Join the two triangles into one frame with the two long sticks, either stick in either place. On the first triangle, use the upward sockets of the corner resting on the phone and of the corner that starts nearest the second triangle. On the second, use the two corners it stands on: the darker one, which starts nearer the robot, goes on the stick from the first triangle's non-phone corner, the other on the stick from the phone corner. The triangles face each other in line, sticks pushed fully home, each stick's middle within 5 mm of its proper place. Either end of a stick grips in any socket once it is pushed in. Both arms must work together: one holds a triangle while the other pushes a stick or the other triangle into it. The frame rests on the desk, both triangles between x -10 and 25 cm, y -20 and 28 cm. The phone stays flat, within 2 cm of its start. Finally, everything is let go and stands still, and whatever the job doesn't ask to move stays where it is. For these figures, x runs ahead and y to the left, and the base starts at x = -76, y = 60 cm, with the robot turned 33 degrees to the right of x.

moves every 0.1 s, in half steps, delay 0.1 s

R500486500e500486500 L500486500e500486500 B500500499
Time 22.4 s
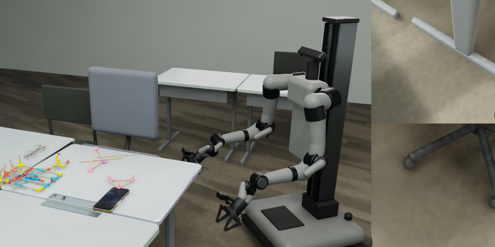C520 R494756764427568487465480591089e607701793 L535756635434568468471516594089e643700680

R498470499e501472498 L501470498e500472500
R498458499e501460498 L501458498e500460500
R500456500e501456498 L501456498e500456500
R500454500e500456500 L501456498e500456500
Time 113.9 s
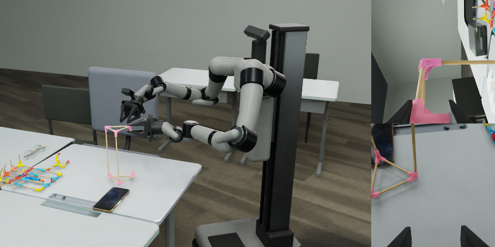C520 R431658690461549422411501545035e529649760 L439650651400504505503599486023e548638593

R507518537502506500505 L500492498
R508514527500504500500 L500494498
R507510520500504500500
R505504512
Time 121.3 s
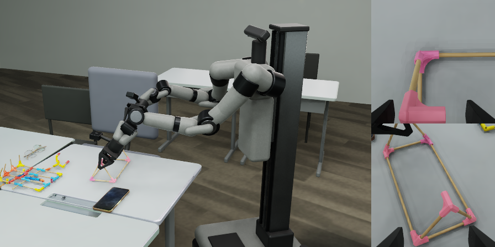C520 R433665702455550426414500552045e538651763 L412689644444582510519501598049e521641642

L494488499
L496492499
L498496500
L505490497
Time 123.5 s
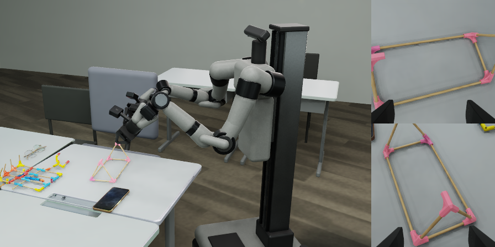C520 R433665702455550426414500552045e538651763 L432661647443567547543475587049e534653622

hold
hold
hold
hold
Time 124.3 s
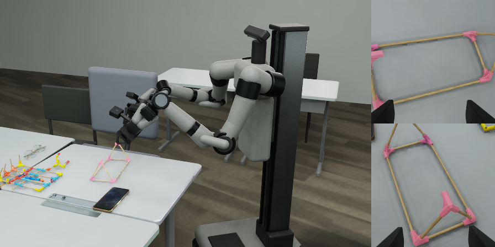C520 R433665702455550426414500552045e538651763 L433661647443567548543475587049e534653622

hold
hold
hold
hold
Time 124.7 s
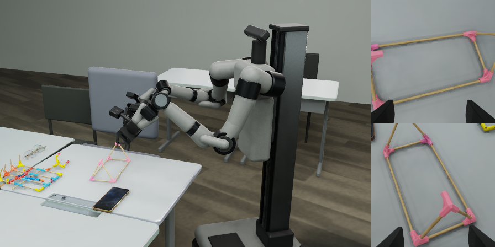C520 R433665702455550426414500552045e538651763 L433661647443567548543475587049e534653622

done
